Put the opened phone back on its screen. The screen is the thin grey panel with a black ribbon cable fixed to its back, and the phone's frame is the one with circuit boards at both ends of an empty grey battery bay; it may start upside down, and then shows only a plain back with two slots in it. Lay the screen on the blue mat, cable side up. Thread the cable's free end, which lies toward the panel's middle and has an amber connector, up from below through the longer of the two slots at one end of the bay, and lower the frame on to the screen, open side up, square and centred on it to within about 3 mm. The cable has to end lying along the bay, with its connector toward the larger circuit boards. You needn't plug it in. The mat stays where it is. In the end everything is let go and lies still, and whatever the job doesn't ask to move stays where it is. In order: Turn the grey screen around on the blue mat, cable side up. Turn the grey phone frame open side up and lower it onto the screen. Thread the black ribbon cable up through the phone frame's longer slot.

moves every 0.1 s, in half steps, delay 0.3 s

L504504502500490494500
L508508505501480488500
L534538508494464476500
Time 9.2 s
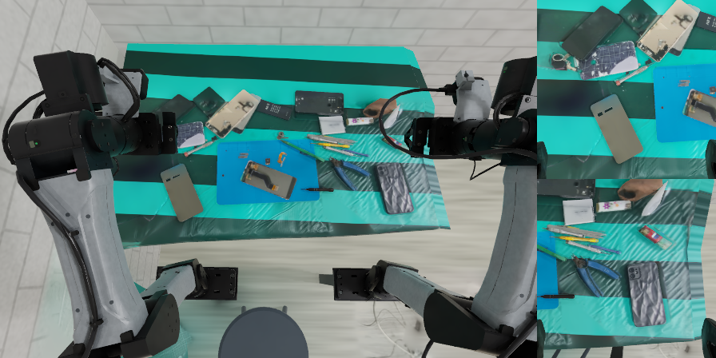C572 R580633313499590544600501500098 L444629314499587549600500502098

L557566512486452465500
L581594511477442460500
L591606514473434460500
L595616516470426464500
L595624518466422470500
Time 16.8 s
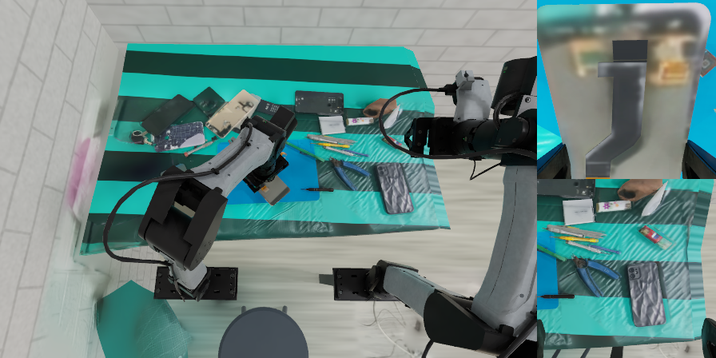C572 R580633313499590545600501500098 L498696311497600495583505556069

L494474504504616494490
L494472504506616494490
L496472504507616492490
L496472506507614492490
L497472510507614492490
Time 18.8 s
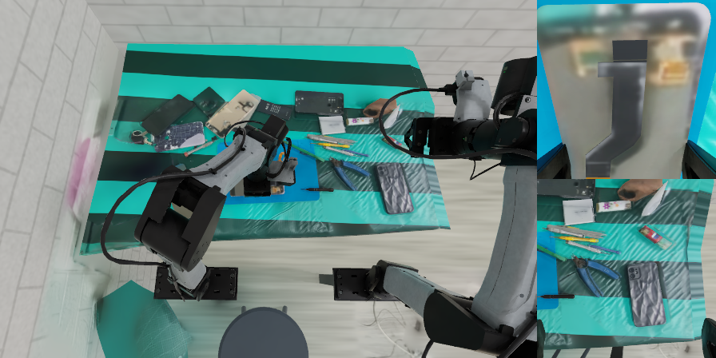C572 R580633313499590545600501500098 L491703310497600499505499400069

L503490510
L503490508
L503490508
L506490506
L508490505
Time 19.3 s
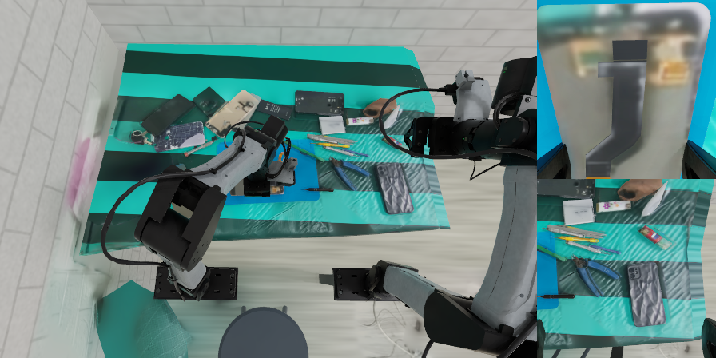C572 R580633313499590545600501500098 L491703311497600500504500400069

L508490505
L506490504
L506490504
L506490504
L504492504
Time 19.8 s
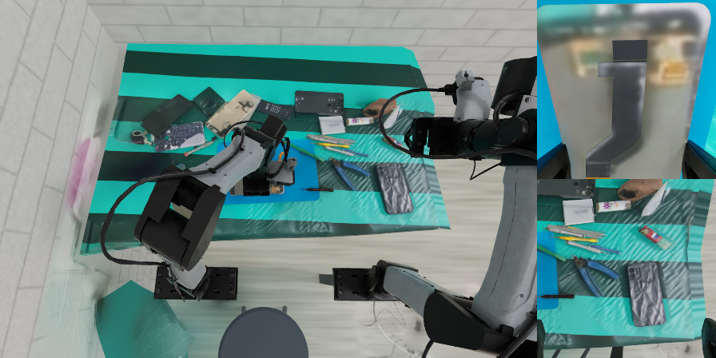C572 R580633313499590545600501500098 L491703311498600500504500400069

L504494504
L502496504
L502498504
hold
hold
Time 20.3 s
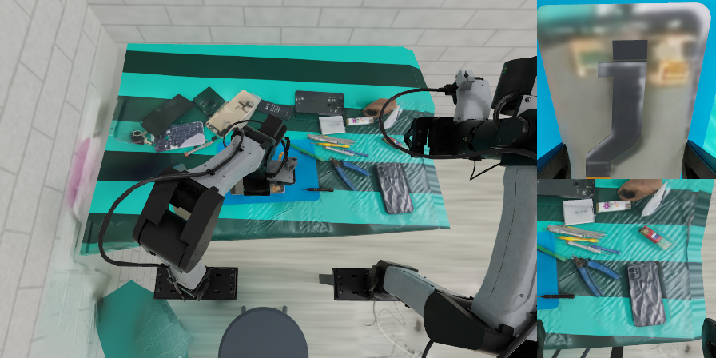C572 R580633313499590545600501500098 L492702311499600501504501400069

L500502500
L500504502
L500512502
L502518502
L500522500
L498528498
L495530492
L493532487494500504490
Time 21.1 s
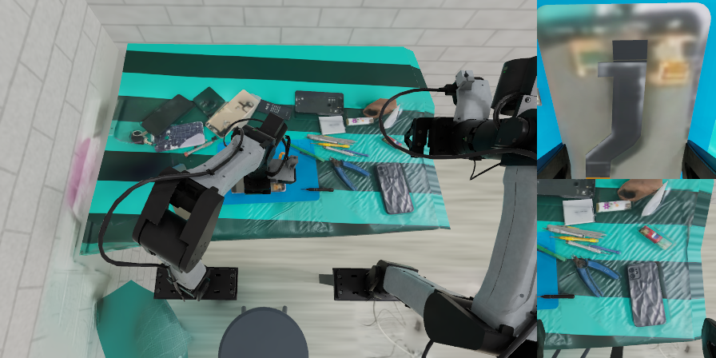C572 R580633313499590545600501500098 L492702313500600503504503400069

L489532483492500505490
L489532481490500505490
L489530481490500505490
L489530479490500505490
L489530481490500505490
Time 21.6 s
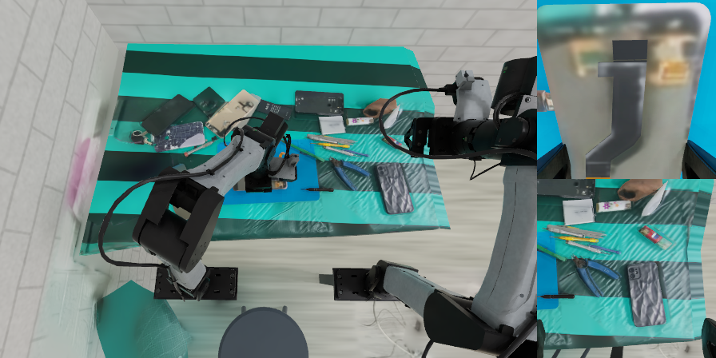C572 R580633313499590545600501500098 L493702314502600505504505400069

L489526481492500505490
L493516489494500504490
L496506496
hold
hold
hold
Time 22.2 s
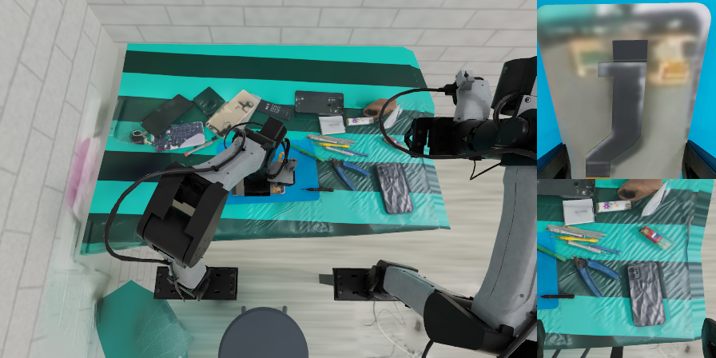C572 R580633313499590545600501500098 L492706312499600500504500400069

L500498502500500500514
L500498500500500500506
hold
hold
hold
hold
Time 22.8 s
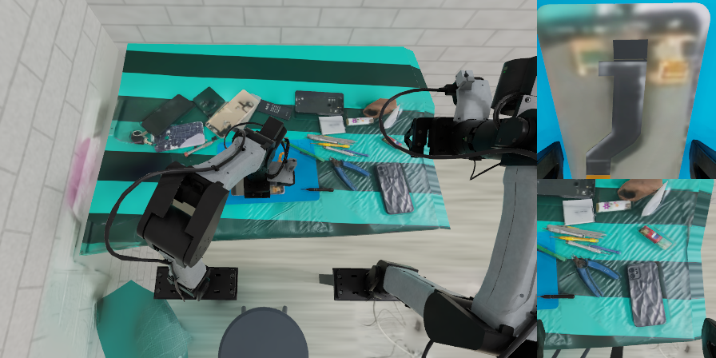C572 R580633313499590545600501500098 L492706312499600500504500400075

hold
L502500500500500500508
L502500500500500500508
L502498500500500500505
L502498500
L500500500
L500500500
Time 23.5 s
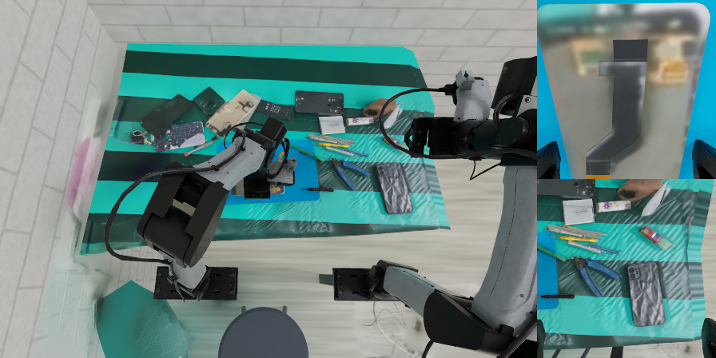C572 R580633313499590545600501500098 L492706312499600500504500400082

L500492500
L500486500
L502466500
L502446504
L496436504504488498500
L488430499506476496500
L464442496508450497500
L444454498506428496500
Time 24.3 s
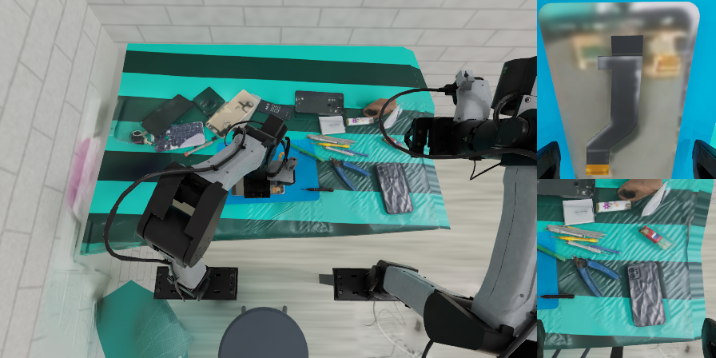C572 R580633313499590545600501500098 L492702312498600499504499400082

L426472495504412498506
L415488484500404500506
L413494478498400500505
L413494480500398500500
L415490482502398500500
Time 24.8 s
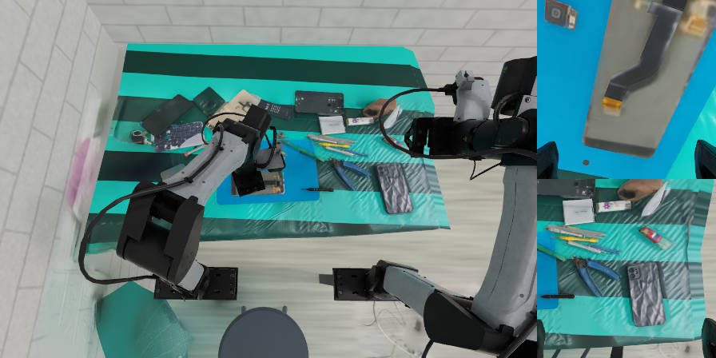C572 R580633313499590545600501500098 L481695311499600501543501410088

L417492482502398500500
L417492482502398500500
L417494482502398500500
L417494482502400500506
L419494483502400502506
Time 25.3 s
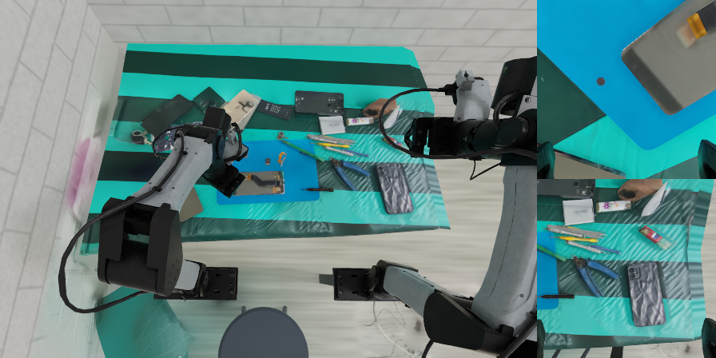C572 R580633313499590545600501500098 L464695308499600499588501453089

L419494483502400502505
L417494484502402502500
L425494483502416502500
L435492484502430502500
L463492489502456502500
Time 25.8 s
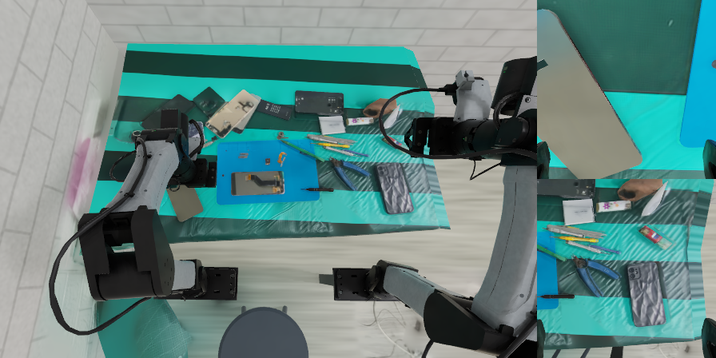C572 R580633313499590545600501500098 L448695306500600498599501515096

L482492493502476502500
L496492498502490502500
L498492498502494504500
L496492500504496504500
L496494500504496504500
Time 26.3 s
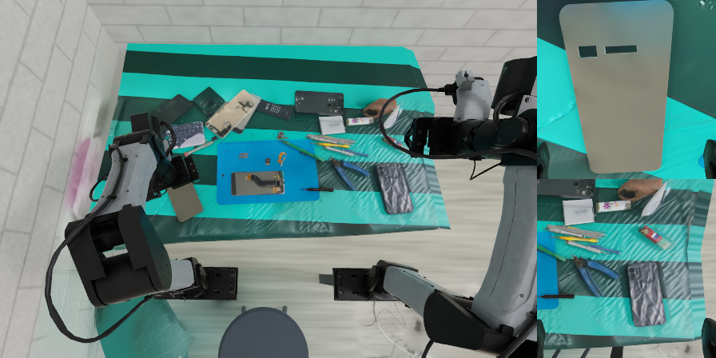C572 R580633313499590545600501500098 L440695304501600497591501542096

L496494500
L498496500
hold
hold
L498502498
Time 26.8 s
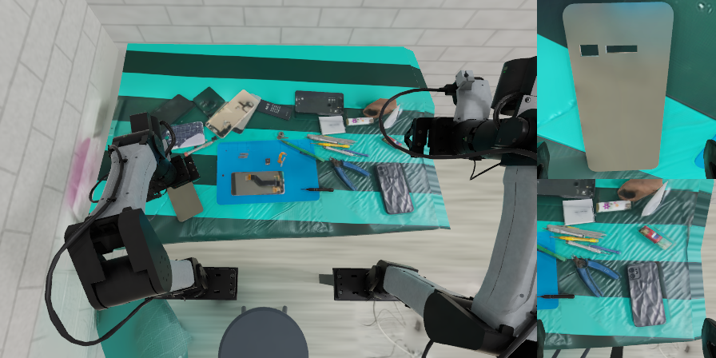C572 R580633313499590545600501500098 L440694305500600499590500544096

L496502500
hold
hold
hold
hold
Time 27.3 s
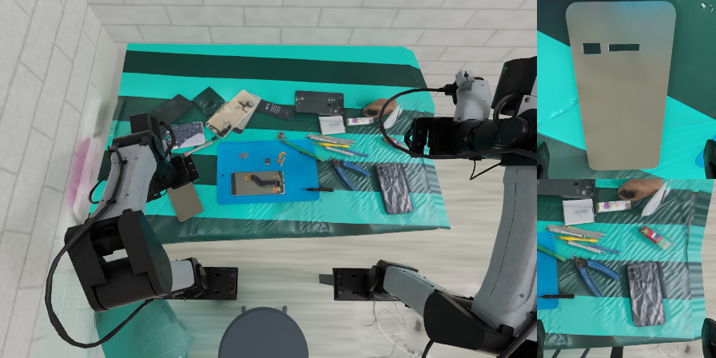C572 R580633313499590545600501500098 L440694304500600498589501545096

hold
L500508506502500500500
L497514512504502500500
L497540510504502500492
L498562504502502500492
L500570494498500500494
L501568492496500500500
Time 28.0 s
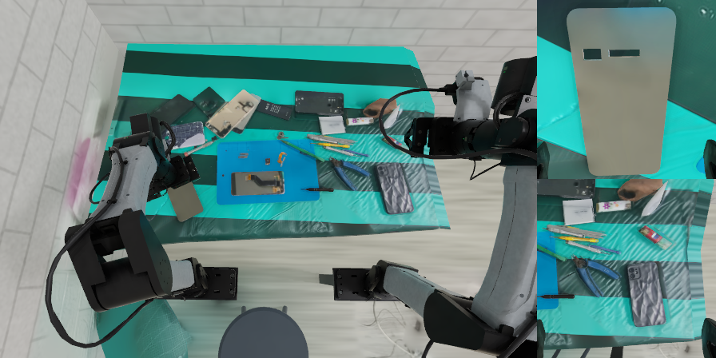C572 R580633313499590545600501500098 L440695305499600501589501545094

L498546500
L498532504500500500500
L498518506
L498512502
L500512498
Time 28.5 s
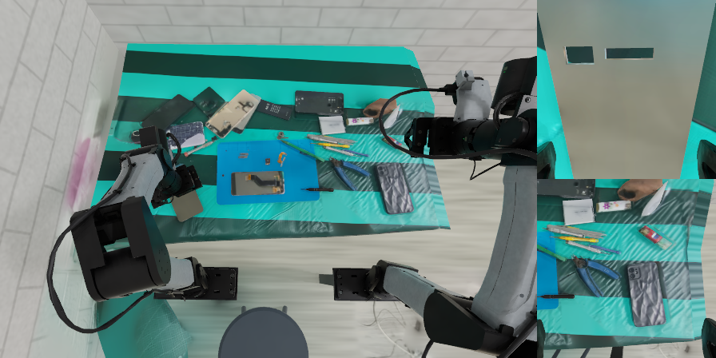C572 R580633313499590545600501500098 L440706303499600499589501545088

L500512496
L500512496
L500510496
L500508496
L500504498
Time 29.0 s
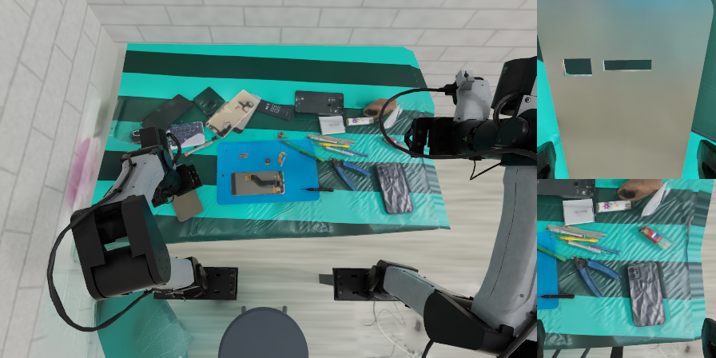C572 R580633313499590545600501500098 L440706304499600500589501545088

hold
hold
hold
hold
L500500500500500500472
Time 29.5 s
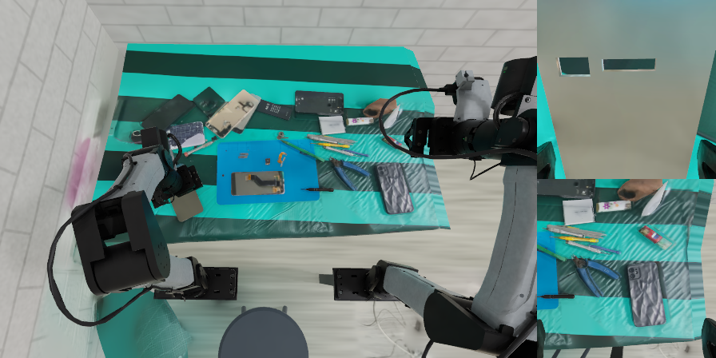C572 R580633313499590545600501500098 L440707303499600498589501545088

L500500500500500500472
L500500500500500500485
L500500500500502500488
L500500500500500500488
L500500500500500500488
hold
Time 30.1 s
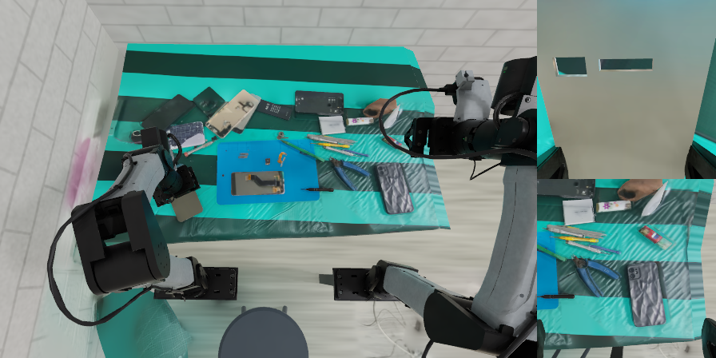C572 R580633314499590544600501500098 L440707303499600498589501545073

hold
R489506509497498508500 L500488500
R477510516497496516500 L500478500
R443524540492488536500 L500450502
R412532558489484551500 L500424502
R387538575486480565500 L501398516
R368532579487478573500 L506384524506500500490
R362526581485478577500 L518388535518512501490
R360520583483480579500 L531396540528526504490
R358518583479482581500 L539410541546544507490
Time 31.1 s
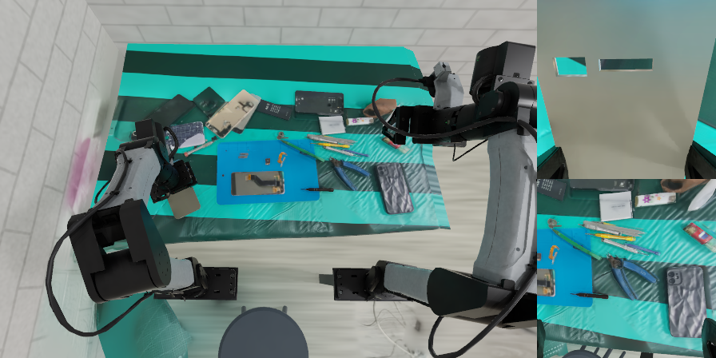C572 R567642324471590532596529506098 L440696306499600499589501545073

R358518581475482580500 L539414549559558512490
R357518577471484580500 L533426550569566517490
R359516575467484580500 L533438552571570521490
R361512569465486576500 L534444556572572527490
R365510565463486574500 L534440564576572531490
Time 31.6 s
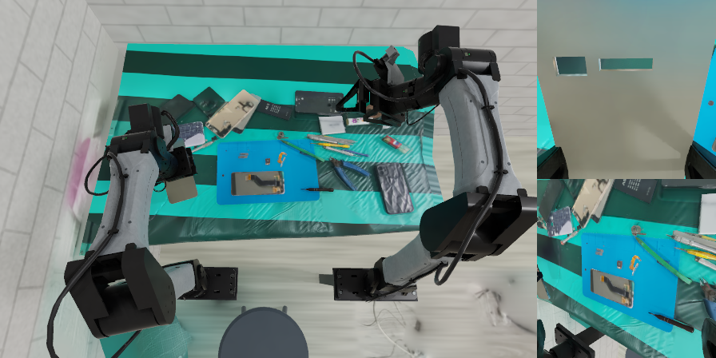C572 R542653340431572513573568507098 L444681312496597524598499522073

R387498541468488560500 L535432571580572537490
R410488522473490548500 L535424573583570542490
R446478502482494533500 L537418575587568548490
R468472498489498521500 L537414575589566552490
R484478495491498515500 L537410575590562556490
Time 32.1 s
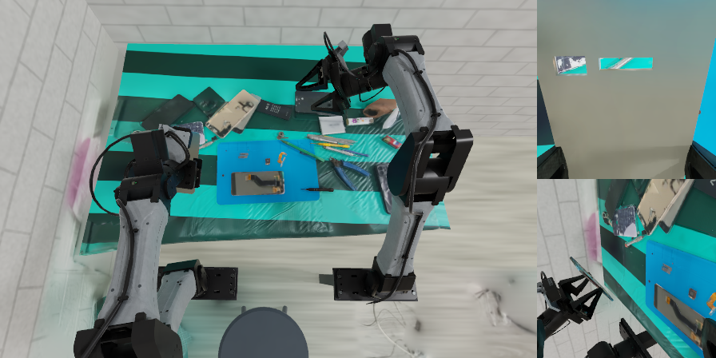C572 R519661353410544494544590497098 L448677317497581558597515483073

R488484495493498512500 L537402573594558558490
R488486495493498510500 L539398571596554563490
R488492493493498510500 L540392567600552565490
R490496495493498508500 L540392565602546567490
R492500495494498504500 L540396559602542569490
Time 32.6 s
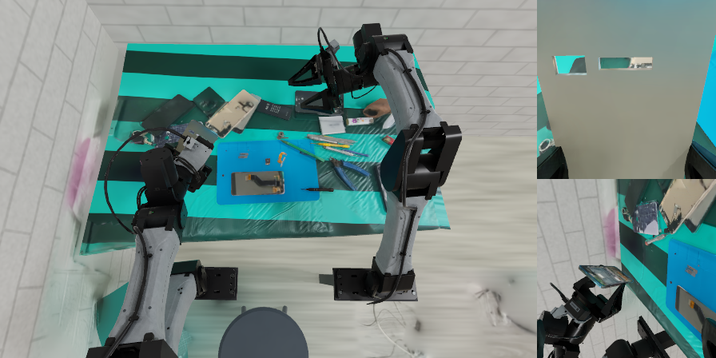C572 R517657354407537493538592495098 L451675325503553584576553464073

R496502498 L540404555590528560490
L542402555585516554490
L574404559574508537490
L596408563561502522490
L618406558551500509490
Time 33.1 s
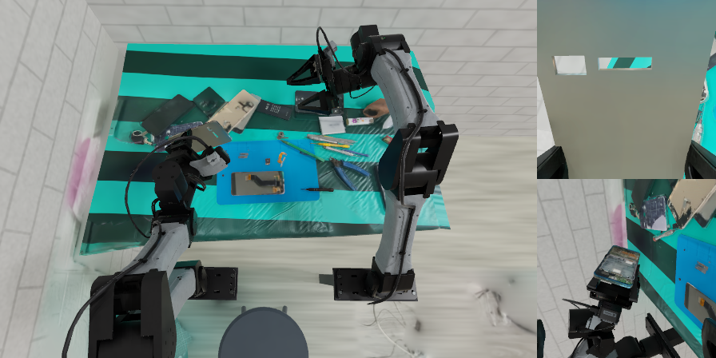C572 R515657353406534491535593491098 L457677335511526596543586472073

L622402558546496499490
L616398536540492495490
L609404515531492492490
L594412496525496490490
L583426487519498489490
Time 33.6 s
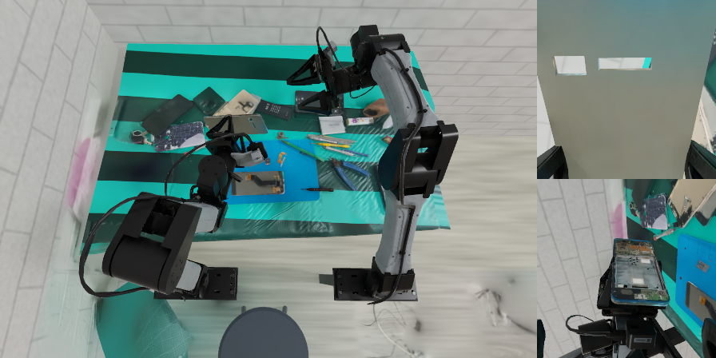C572 R515657353406534491535593492098 L483674345517512598530594483073

L547442491515498491490
L520448497513496491490
L504448502515496489490
L502444504517496487490
L506440504517500487490
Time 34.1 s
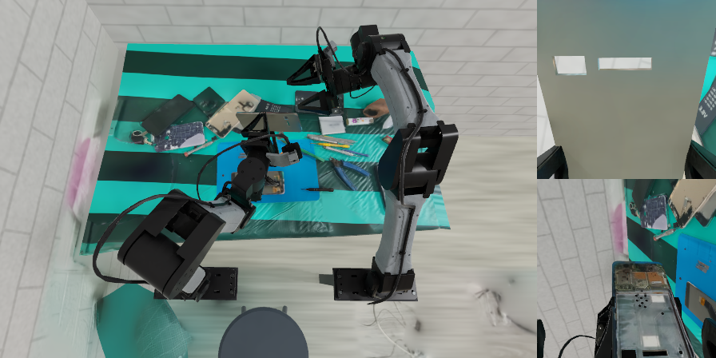C572 R515657353406534491535593492098 L499669342519509598528595486073

L508440505517500487490
L508444505517502487490
L506456502513502489490
L504476500509502493490
L504490498
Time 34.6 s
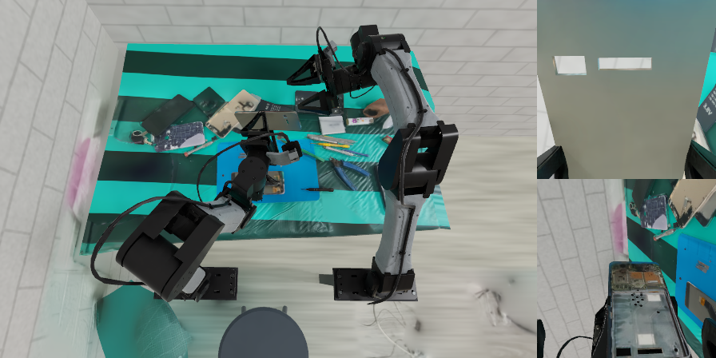C572 R515657353406534491535593492098 L498665343517505598530595490073

L504496500
hold
hold
L502506500
L502506500
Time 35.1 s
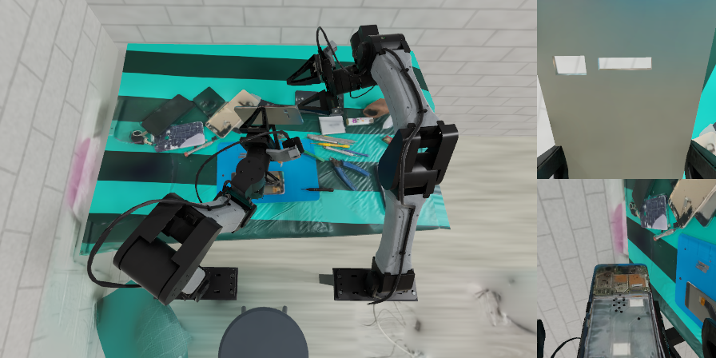C572 R515657353406534491535593492098 L499662343517500598533594494073

L502506500
L500506500
L500506500
L502506500
L502506500
L500506500
R498484498508500503500 L500506500
R498470496514502503500 L500506500
R496464476516500505495 L500504500
R493456453514500507495
R490464439508500507493
R486476435504500506500
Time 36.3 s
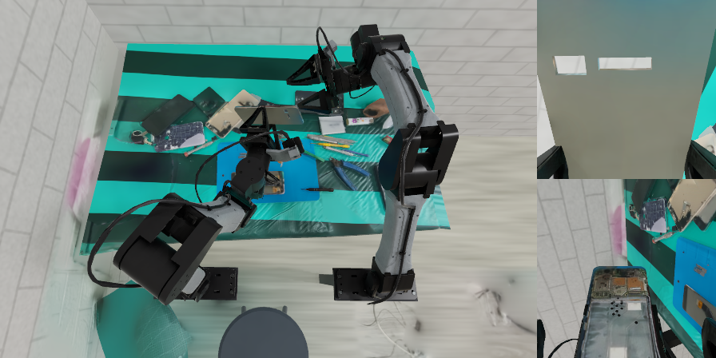C572 R515657353406535492535594495097 L499662343518500598534594494072

R485494447498500506500
R487504459494500504500
R491498477
R495488486
R497480488
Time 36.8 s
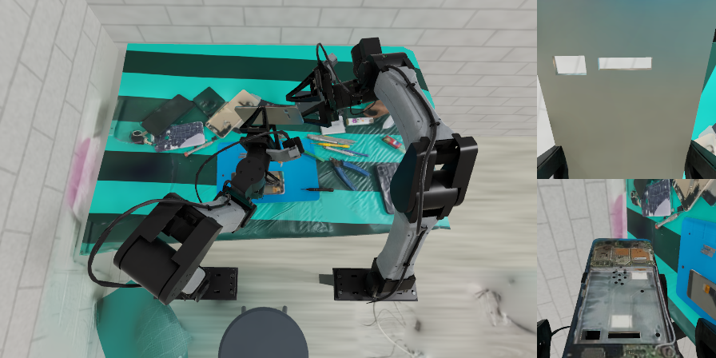C572 R514657342406534492535594494090 L499662343518500598534594494072

R497480488
R497480486
R497478486
R497480488
R496486494
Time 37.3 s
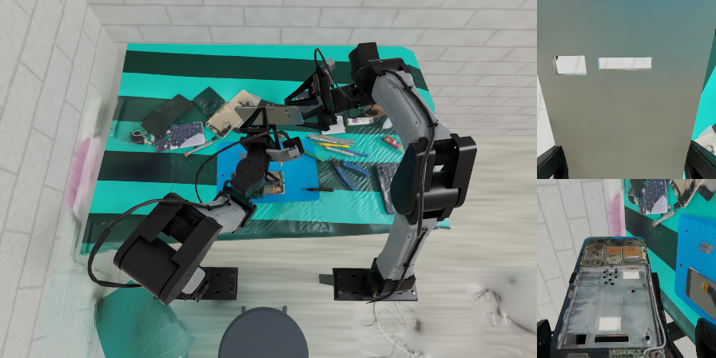C572 R514658341406534492535593493090 L499662343518500598534594494072

R496494496
hold
hold
hold
hold
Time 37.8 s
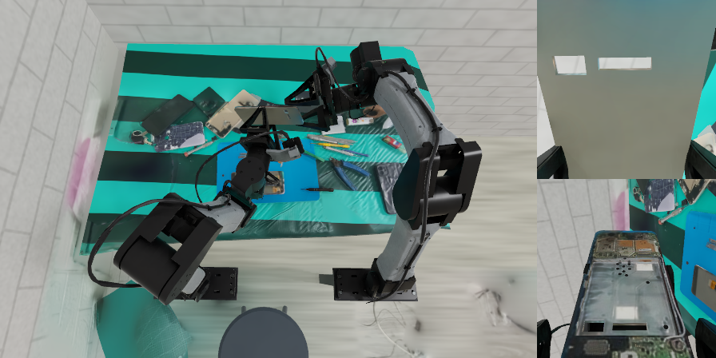C572 R513655340406533492534594494090 L499662343518500598533594494073

R500500500502500502500
R498496498
R498498494504500500494
R497494492504502500494
R497498490
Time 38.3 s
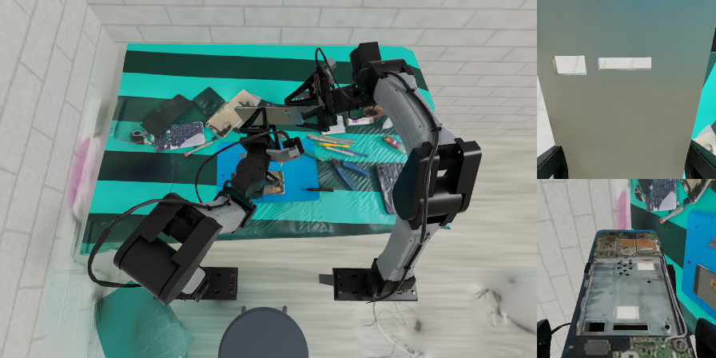C572 R513656340406532492533594493090 L499662343518500598533594494073

R499500492500500500500
hold
hold
R500500504502500500475
R500500504502500500475
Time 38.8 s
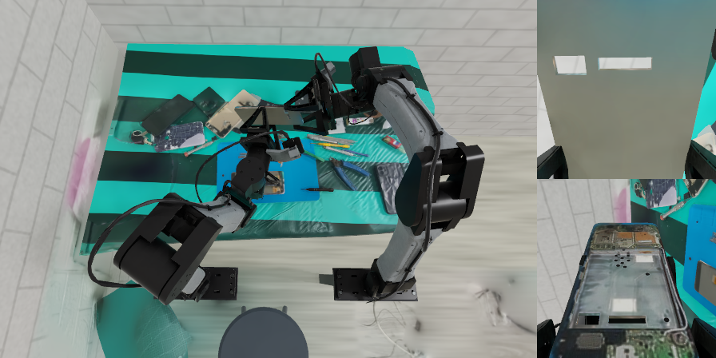C572 R513656337406532492533594493085 L499662343518500598533594494073

R500500504502500500487
R500500502502500500488
R500500502502500500488
R500500502502500500488
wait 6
L500502500498500502514
L500502500498500502513
L500502500500500500510
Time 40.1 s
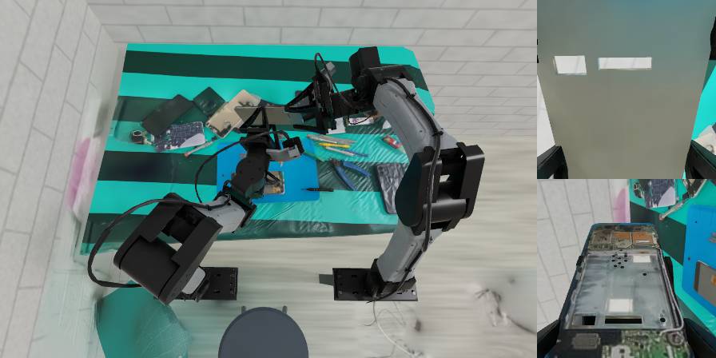C572 R513656338406532492533594493073 L499662343518500598534594494073

hold
L500494500
L500494500
L500494500502498498513
L498494500502498498513
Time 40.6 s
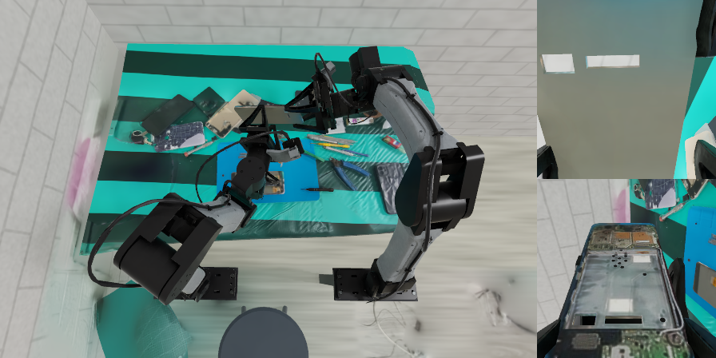C572 R513656338406532492533594494073 L499663343518502598533594492085

L494486494504498498507
L491476487506496496500
L485472461506496494500
L476472432506494494500
R500500502502498500490 L480496408491506509500
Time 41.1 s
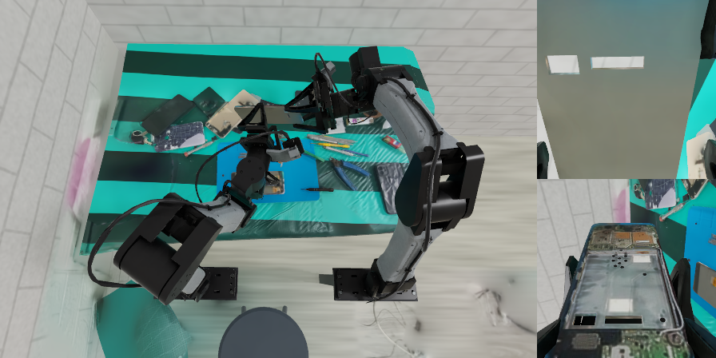C572 R513656338406532492533594494073 L499662343518500598533594494097

R502500502506498498490 L489518401478518525500
R501502508527490492490 L495518424459536541500
R503504514545484487490 L502528444442550556500
R503506516567476482490 L502542472424558559500
R503518512578472477490 L499556486410564560500
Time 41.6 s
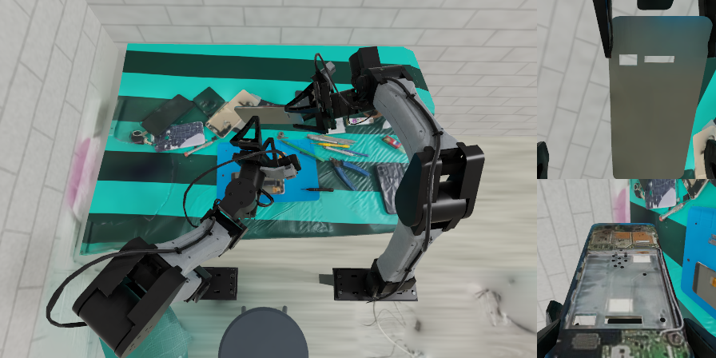C572 R513656338406533492533594497073 L497652328525499597532594493097

R503522508584470476490 L493570489397568545500
R503516508590468474490 L489572485390570527500
R505504510598468476490 L491574483392568499500
R505492512604466477490 L497574478393564475500
R505484510606466479490 L500566476405552456500
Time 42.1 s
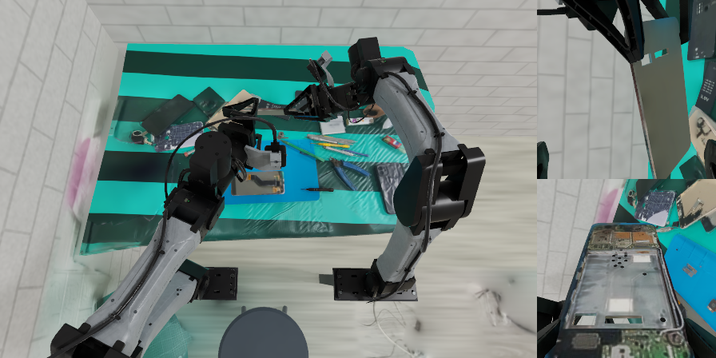C572 R513657339411545494538582543073 L492644334544539580501590455097

R505486510606466479490 L501544482416542442500
R505494512604468479490 L504524474437530448500
R505496516604468477490 L504506472455520457500
R505494518604470477490 L511496463472514470500
R503490520606470479490 L512492467481510481500
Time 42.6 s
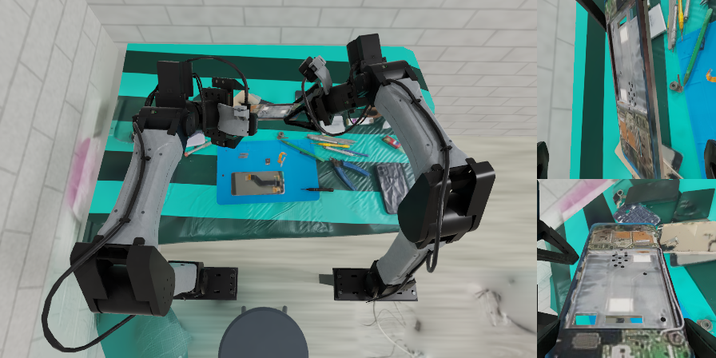C572 R513655339416554505530538588073 L486655342569560540500556417097

R503490520604470479490 L512496473485506487500
R503488522602470481490 L507498478487504489500
R503500518583476481490 L505500480489504491500
R503512510563482484490 L505500480489504491500
R503508510543490489490 L503500484488502493500
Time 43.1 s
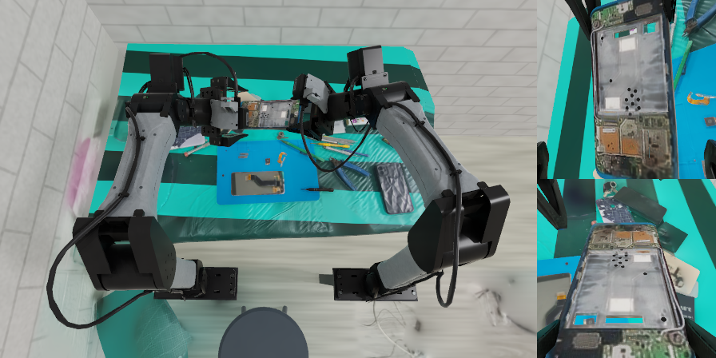C572 R513656339420556520510480598073 L487655340576556533501551414097

R503500514526496494490 L503502490492502495500
R503490516518502495490 L500502494
R503490514514504497490 L500504498
R503492512510504499490 L498504500
R503492510508504499490
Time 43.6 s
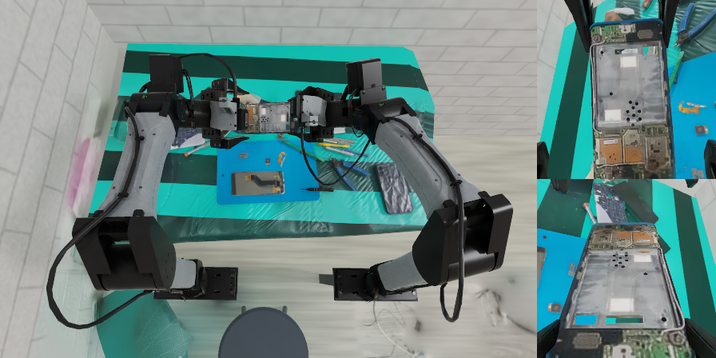C572 R513658339420555525499458591073 L488654337579554529501546411097

R504492506506504498490
R504496504
hold
hold
hold
